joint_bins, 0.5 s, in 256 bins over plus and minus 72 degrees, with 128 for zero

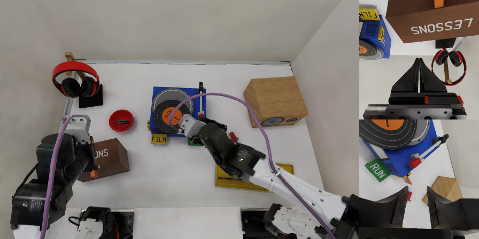R joints 50 82 62 -20 28 -33, 319 -76 195, 79 22 -58, 61 -43 67, 36. L joints -4 48 66 -64 -3 -4, 204 300 258, 70 1 -71, -2 100 -1, 0. Camera 35 49 887, 41 -2 -91, -1 -100 2

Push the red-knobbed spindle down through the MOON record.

97 158 164 82 106 156 103 128 128 128 128 128 128 0
